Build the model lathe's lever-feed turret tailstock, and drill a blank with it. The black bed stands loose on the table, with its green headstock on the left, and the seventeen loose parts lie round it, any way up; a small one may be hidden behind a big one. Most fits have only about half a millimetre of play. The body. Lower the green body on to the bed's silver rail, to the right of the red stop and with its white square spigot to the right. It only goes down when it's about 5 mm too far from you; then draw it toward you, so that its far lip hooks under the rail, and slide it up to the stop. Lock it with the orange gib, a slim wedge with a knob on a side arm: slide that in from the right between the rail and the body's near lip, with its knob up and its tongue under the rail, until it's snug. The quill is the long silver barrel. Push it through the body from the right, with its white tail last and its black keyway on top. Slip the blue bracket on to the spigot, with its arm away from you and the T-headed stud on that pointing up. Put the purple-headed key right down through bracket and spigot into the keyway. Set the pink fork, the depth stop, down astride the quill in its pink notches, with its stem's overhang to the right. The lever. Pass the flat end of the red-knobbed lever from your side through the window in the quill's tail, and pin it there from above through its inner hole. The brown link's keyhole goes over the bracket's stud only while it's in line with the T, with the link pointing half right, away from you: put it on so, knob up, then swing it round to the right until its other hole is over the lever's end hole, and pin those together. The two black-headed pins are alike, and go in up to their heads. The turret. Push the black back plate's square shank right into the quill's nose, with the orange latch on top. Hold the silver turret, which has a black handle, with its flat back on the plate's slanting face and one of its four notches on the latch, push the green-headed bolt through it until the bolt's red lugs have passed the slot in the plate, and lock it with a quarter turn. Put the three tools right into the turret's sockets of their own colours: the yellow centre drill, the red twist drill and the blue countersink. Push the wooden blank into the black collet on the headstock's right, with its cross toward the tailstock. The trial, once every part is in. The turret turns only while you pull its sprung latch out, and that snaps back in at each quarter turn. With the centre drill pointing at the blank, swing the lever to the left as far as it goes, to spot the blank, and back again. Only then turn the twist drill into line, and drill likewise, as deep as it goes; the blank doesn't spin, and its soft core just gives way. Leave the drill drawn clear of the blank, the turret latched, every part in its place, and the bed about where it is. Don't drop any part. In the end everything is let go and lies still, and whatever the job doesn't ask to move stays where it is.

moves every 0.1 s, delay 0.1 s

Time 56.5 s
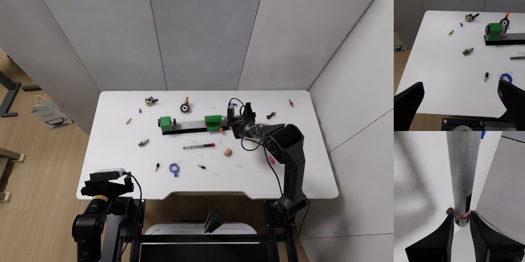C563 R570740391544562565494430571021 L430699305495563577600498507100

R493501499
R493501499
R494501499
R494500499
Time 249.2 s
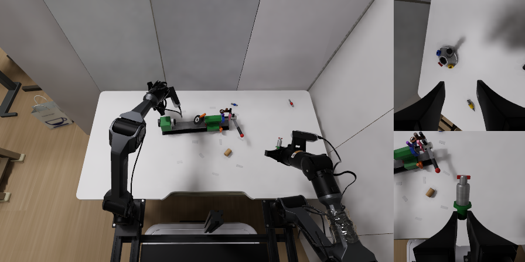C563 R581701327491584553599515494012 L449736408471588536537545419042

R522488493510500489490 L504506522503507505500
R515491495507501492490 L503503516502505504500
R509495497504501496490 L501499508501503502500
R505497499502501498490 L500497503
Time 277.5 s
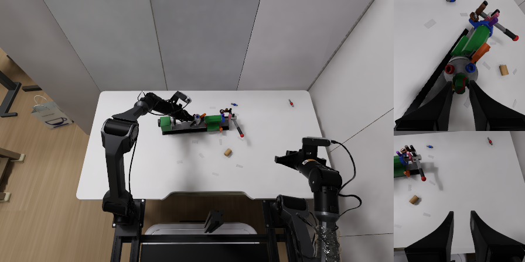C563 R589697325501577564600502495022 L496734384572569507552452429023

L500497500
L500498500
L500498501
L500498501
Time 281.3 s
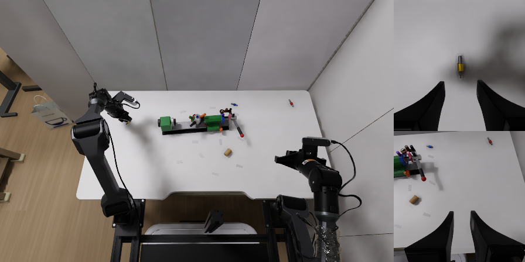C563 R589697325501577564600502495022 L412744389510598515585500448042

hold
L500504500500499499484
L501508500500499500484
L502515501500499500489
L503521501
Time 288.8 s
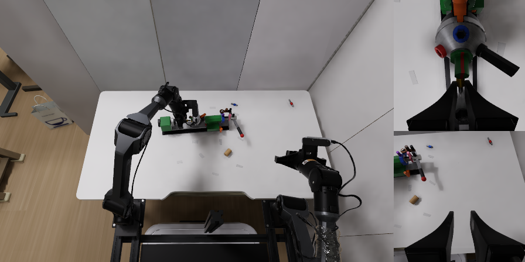C563 R589697325501577564600502495022 L488741383522598500507499400010

hold
L500500498
L500500498
L500500498
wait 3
L501500498
L502500499
L503500499
L504500500
L506500501
L508499501
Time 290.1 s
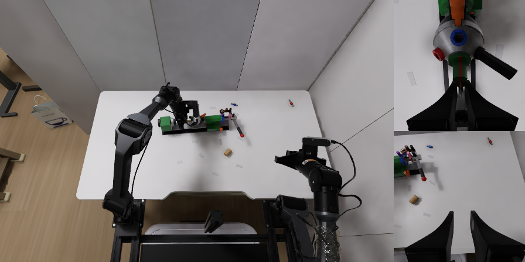C563 R589697325501577564600502495022 L489741383522598500508498400010

L508500501
L507500502
L505500502
L504500502
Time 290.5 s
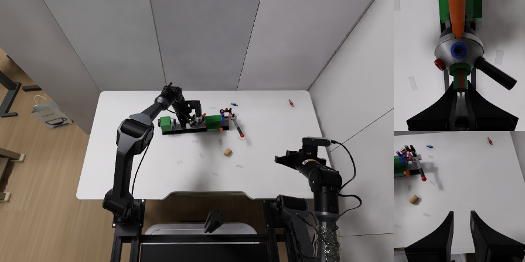C563 R589697325501577564600502495022 L491741383523597501508499400010

L504500501
L503500501
L503500501
L503500501
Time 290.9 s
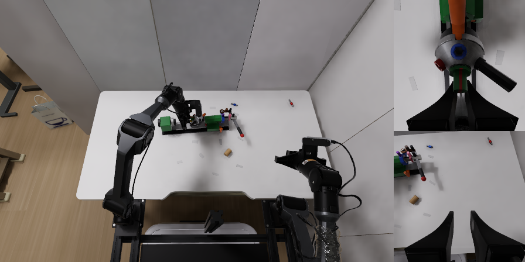C563 R589697325501577564600502495022 L492741383522598501508499400010

L503500501
L503500500
L503500500
L502500499
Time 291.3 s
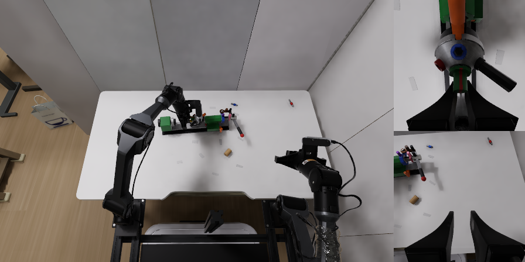C563 R589697325501577564600502495022 L492741383522598500508499400010

L502500499
L500500500
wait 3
L500500500500500500514
L500500500500500500508
L500500500500500500505
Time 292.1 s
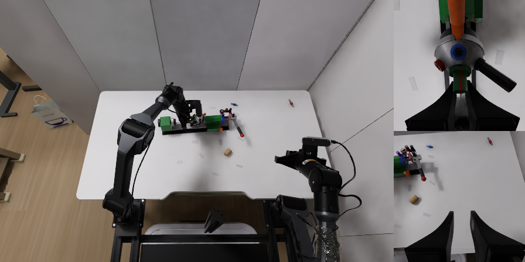C563 R589697325501577564600502495022 L492741383521598500507499400014

L497499502
L497499502
L497500502
L497500502
L497499502
L498500501
hold
R503503507495501500524 L497491501
R506507513490501500524 L495483500
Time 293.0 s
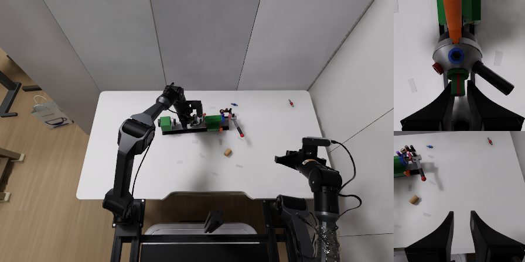C563 R589697325501577563600502495028 L492741383522598500507499400017

R513513526483502501512 L491469499
R519518535478502501500 L488456496499498501500
R526524548476500502500 L474454481498489502500
R530528556475498503500 L461459465496479504500
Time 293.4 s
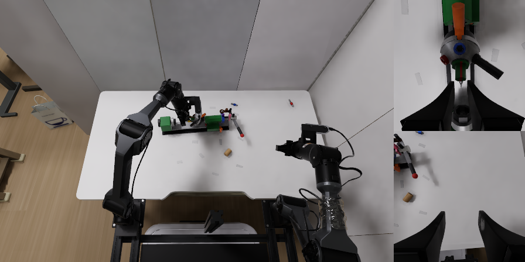C563 R593701335501589546600503492045 L490732383522597500509498400017

R532531561479495503500 L451467455495473505500
R531532561483494504500 L448472452496470505500
R530532561489492504500 L449474452499469504500
R530531561492492504500 L449474452501468503500
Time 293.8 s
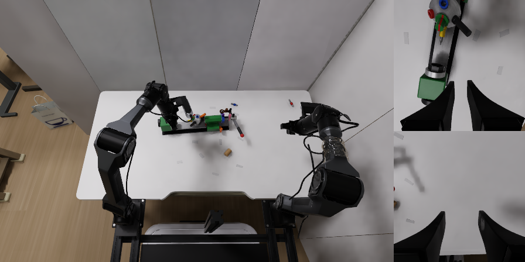C563 R604713356497597523600504496045 L475720368517598501537494407017

R529531561496491504500 L450475454504467502500
R529531561498490503500 L450475454506466500500
R529530561501489502500 L450476455510465498500
R529530561503489501500 L450477455512464497500
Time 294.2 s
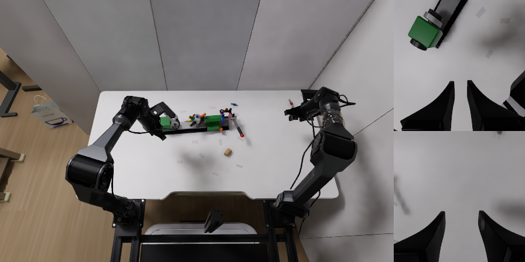C563 R613723376492598518600508504045 L462712354514599508565497424017

R530529561505488500500 L453478458515465496500
R530529561507488499500 L455479460517466495500
R526525554508489498500 L459481464519467494500
R522522548509490498500 L461482467521468494500
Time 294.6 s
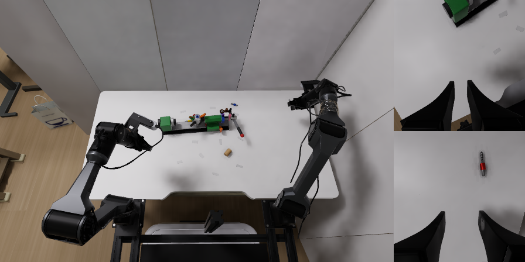C563 R624735399490597523598506516045 L446704338511595529590503456017

R517516537508492498500 L467485473520472494500
R513511530507493498500 L472488477519475495500
R508506520505495498500 L478491483515481496500
R505503513503496499500 L482493487512485497500
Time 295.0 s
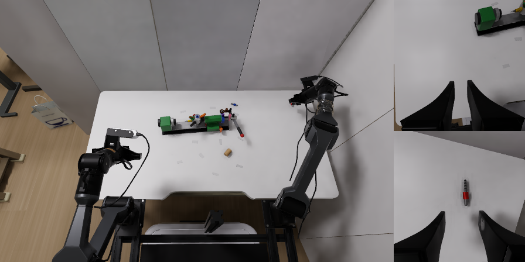C563 R632744415490594532596501526045 L435698327503584555600502492017

R502500506501497500500 L487495492509489499500
R500497502 L493497494507493499500
R498496499 L496498497504496499500
R498496498 L496499499503498501500
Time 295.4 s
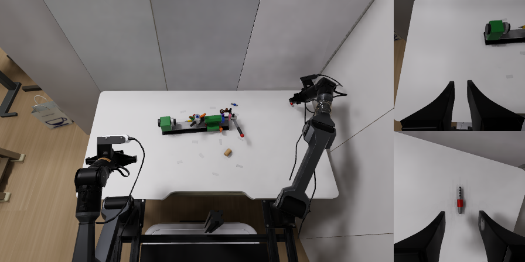C563 R633745418490594533596499529045 L431696324498578562600500504017

R498496498
R498496498
R499496498
R499497499
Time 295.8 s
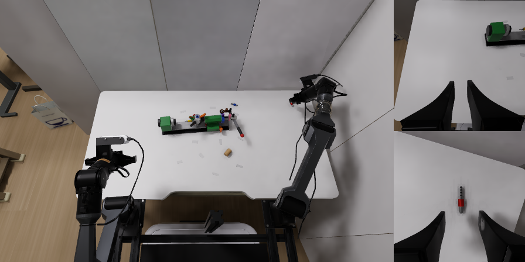C563 R633745417490594533596500529045 L431695324497577563600500506017

R500496500
R500497500
R500498500
hold
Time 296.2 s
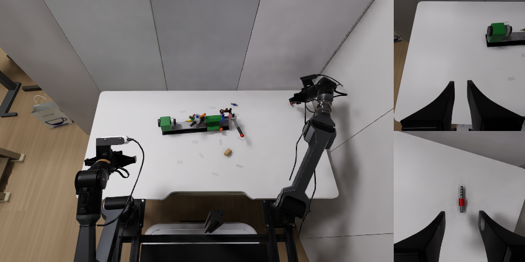C563 R633745417489594533596500530045 L430696324496577564600500506017

hold
hold
hold
R500504501500501500482
R500508502500501500482
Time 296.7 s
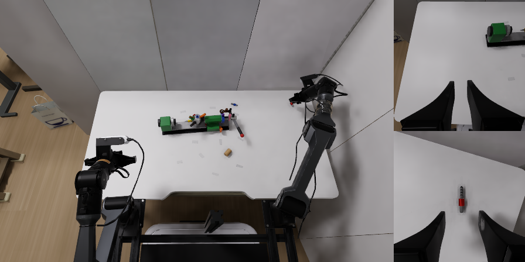C563 R633744417489594533595500530041 L430696324496577564600500506017

R499515504500501500491
R499521507
R498527508
R497527510
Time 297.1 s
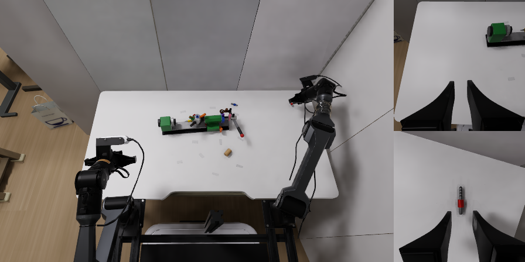C563 R633747418490594533596500529028 L430696324496577564600500506017

R497522510
R496517510
R495512509
R495509508
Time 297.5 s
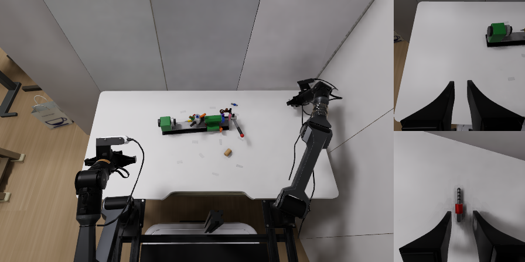C563 R633755419489594532596501529028 L430696324496577564600500506017

R496506506
R496504505
R497503505
R496503504
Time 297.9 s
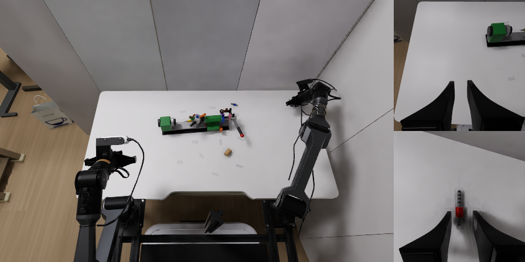C563 R633756420489594532596501529028 L430696324496577564600500506017

R496503504
R497503503
R498503501
hold
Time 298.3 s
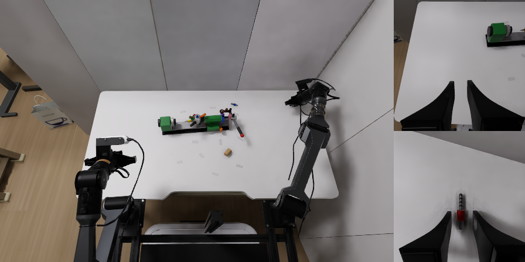C563 R632756421490594533596500529028 L430696324496577564600500506017

hold
hold
R500500500500500500472
R500500500500500500472
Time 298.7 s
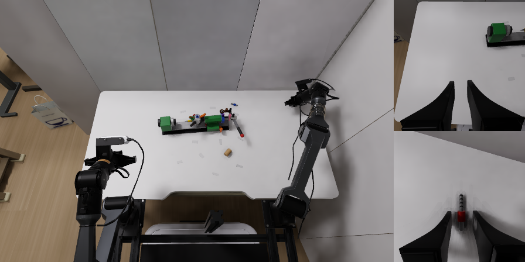C563 R632757421490594533596500529028 L430696324496577564600500506017

R500500500500500500487
R500500500500500500490
R500500500500500500490
R500500500500500500490
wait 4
R500492500
R500484500
R488481488497499502490
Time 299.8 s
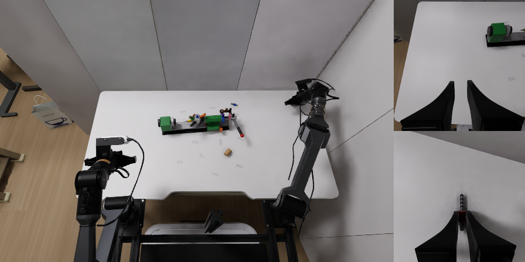C563 R632756421490594533596500528010 L430696324496577564600500506017

R476481477495497504490
R462486464494496505490
R453490459496495505490
R448495456498494503490
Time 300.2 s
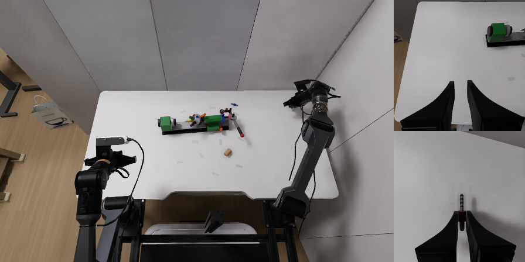C563 R624751412485595527595506530010 L430696324496577564600500506017

R448496456500493502490
R449498456502493500490
R450499456503493499490
R450500456505492498490
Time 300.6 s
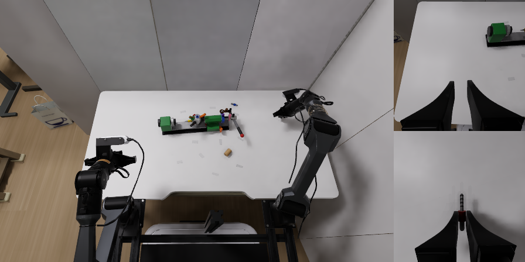C563 R607750396481595524593509536010 L430696324496577564600500506017

R450501456505491497490
R455503461505491497490
R461504465505491496490
R472508475504493497490
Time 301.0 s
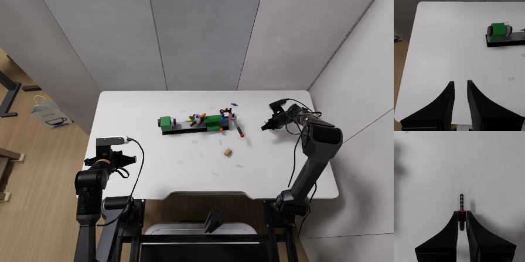C563 R591751381482595526589505545010 L430696324496577564600500506017

R481512483504495498490
R491512491502497499490
R496511496
R499507498
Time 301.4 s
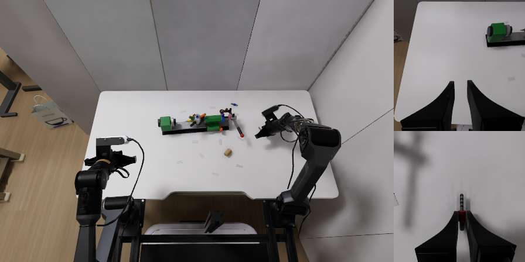C563 R585754376482594529587501549010 L430696324496577564600500506017

R499506496
R499505495
R498505495
R499504495
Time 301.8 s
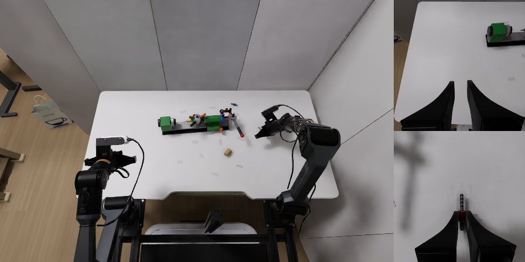C563 R585754377483594530587500549010 L430696324496577564600500506017

R499504495
R499503496
R499502497
R499501499
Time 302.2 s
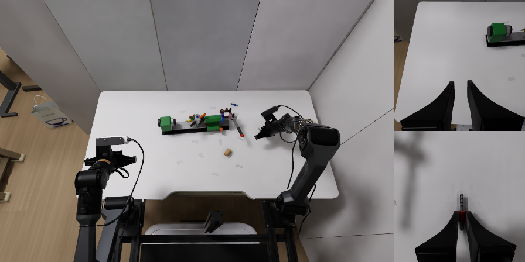C563 R585755376482594529587501550010 L430696324496577564600500506017

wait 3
R500502500
R500503500
R500504500
R500505500
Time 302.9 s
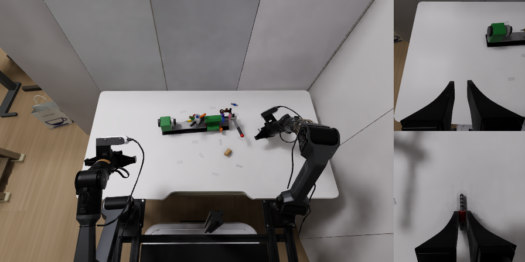C563 R584756375482594529586501550010 L430696324496577564600500506017

R501504500
R501503501
R501503500
R501503500
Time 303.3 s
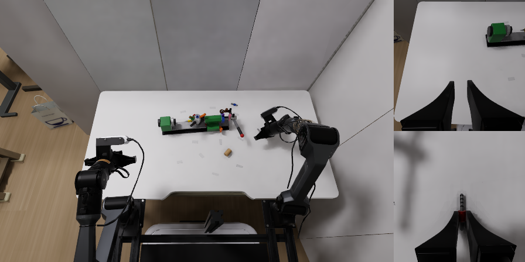C563 R584757375482594529586501550010 L430696324496577564600500506017

R501503500
R500500500
hold
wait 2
R500500500500500500515
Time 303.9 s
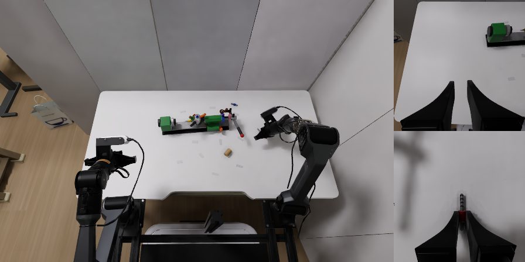C563 R584757376482594529587501550010 L430696324496577564600500506017

R500500500500500500515
R500500500500500500511
hold
hold
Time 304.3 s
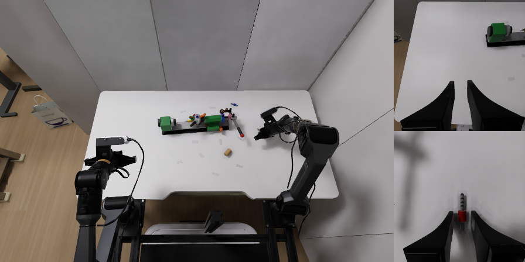C563 R584757375482594529587501550023 L430696324496577564600500506017

hold
R501491498
R503484496
R502475496494499500500
R500470497488499500500
R499473500482499496500
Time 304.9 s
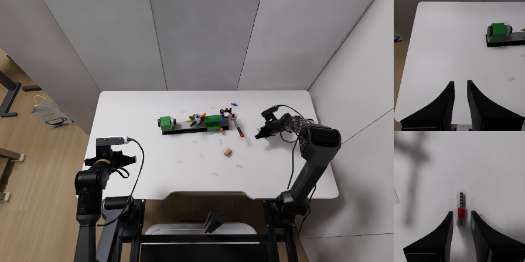C563 R584753375482595527586502551023 L430696324496577564600500506017

R499477503480499490500
R498484503482500488522
R499491500485501488522
R501495498490501490510
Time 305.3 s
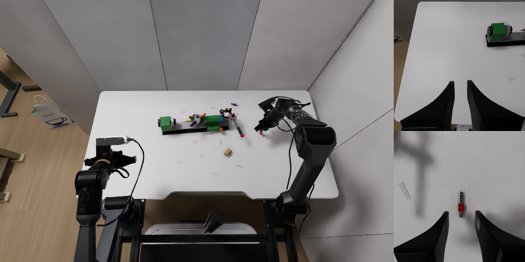C563 R584746377490599510585504552035 L430696324496577564600500506017

R501496499493501493500
R502497499496501496500
R501498500498501498500
hold
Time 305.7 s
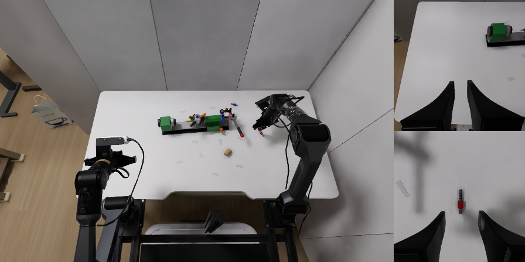C563 R584745377499600502586500551045 L430696324496577564600500506017

hold
hold
hold
hold
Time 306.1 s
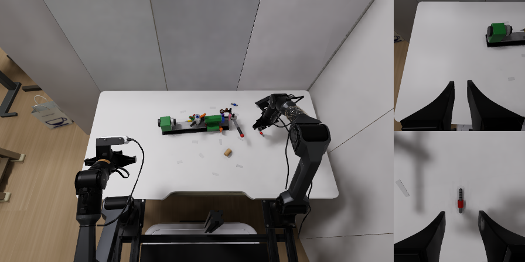C563 R584744377500600501586500551045 L430696324496577564600500506017

hold
hold
R500504500500500500482
R500508500500500500482
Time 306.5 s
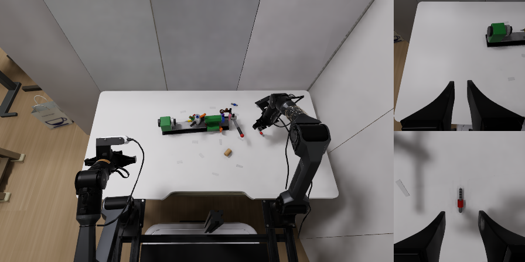C563 R584744377500600501586500551045 L430696324496577564600500506017

R499515501500501499491
R498521500
R499524501
R500525500
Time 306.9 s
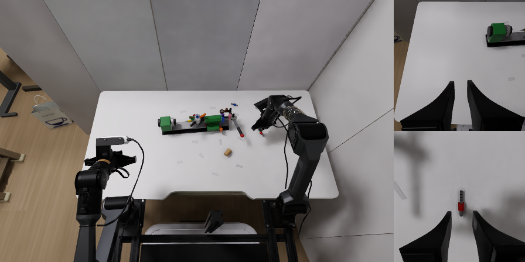C563 R583749377501600499587500550028 L430696324496577564600500506017

R500522500
R500519500
R500513500
R501510500
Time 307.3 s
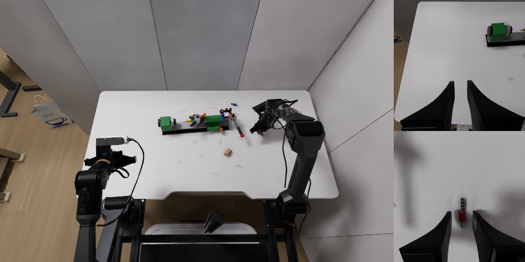C563 R583755377501600499587500550028 L430696324496577564600500506017

R501506499
R501504499
R500503499
R500502499
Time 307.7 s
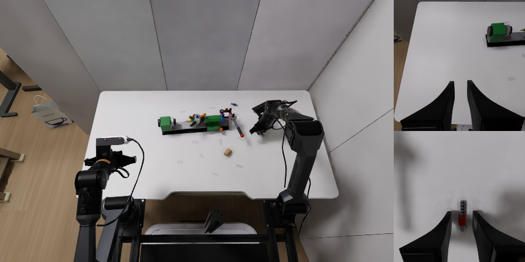C563 R583757377501600499587500550028 L430696324496577564600500506017

R501502499
R501502499
R501502499
hold
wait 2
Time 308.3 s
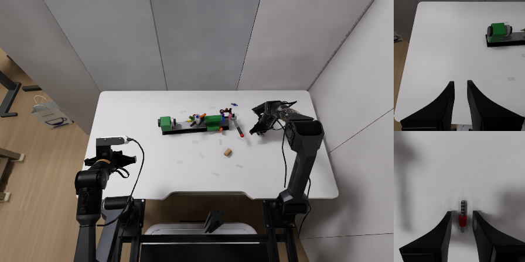C563 R583757377501600500587500550028 L430696324496577564600500506017

hold
R500500500500500500472
R500499500500500500472
R500499500500500500488
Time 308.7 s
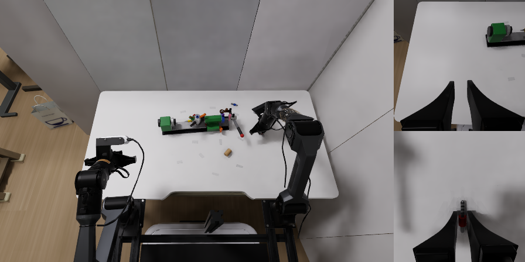C563 R583757377501600500587500550012 L430696324496577564600500506017

R500500500500500500491
R500500500500500500491
R500500500500500500491
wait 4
R500490500
R500481500
R500463500
R500449501
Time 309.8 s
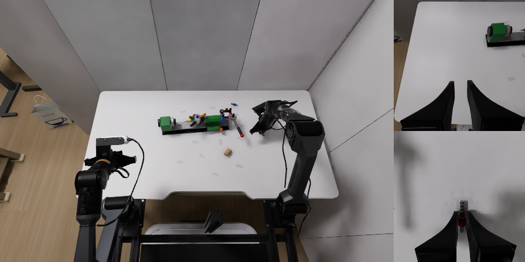C563 R583755377501600500587500550010 L430696324496577564600500506017

R481443507502497501490
R462444511504495502490
R440454514505493503490
R429462515506492504490
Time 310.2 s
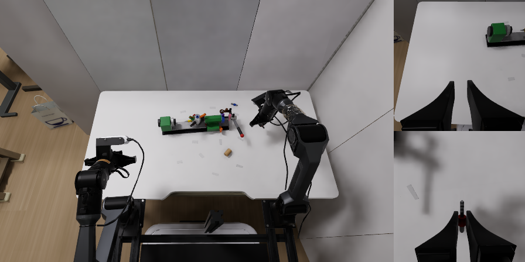C563 R577738380501600503584498554010 L430696324496577564600500506017

R424469516507493506490
R422474516507494507490
R422478516507495508490
R422480516507495508490
